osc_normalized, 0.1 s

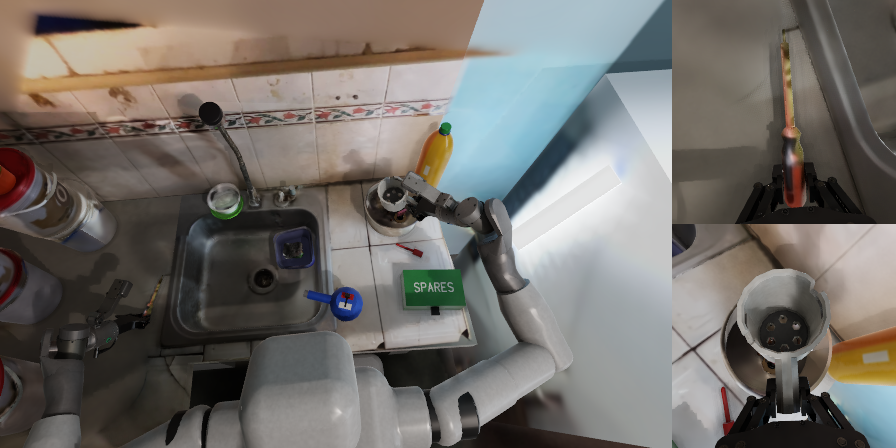R 524 -291 371, 60 31 -74, 73 -60 34, 20. L 306 544 178, 42 -11 -90, -26 -97 0, 20. Camera 42 -45 1238, 45 -2 -89, -8 -100 -2

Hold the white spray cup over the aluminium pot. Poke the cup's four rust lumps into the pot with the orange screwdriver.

[0.000, 0.000, 0.000, 0.000, 0.000, 0.000, 1.00, 0.002, 0.000, 0.000, -0.002, 0.005, -0.001, -0.17]
